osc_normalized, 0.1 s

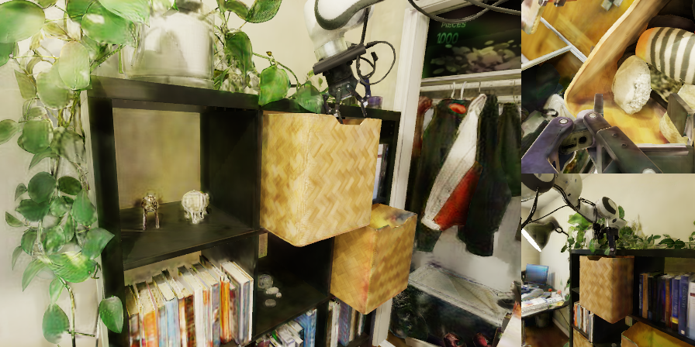R 528 3 678, -27 -29 -92, 76 52 -39, 63. Camera 78 695 646, 77 -61 -18, -61 -79 3

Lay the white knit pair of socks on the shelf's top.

[-0.004, -0.009, -0.045, 0.000, 0.000, 0.000, -0.41]
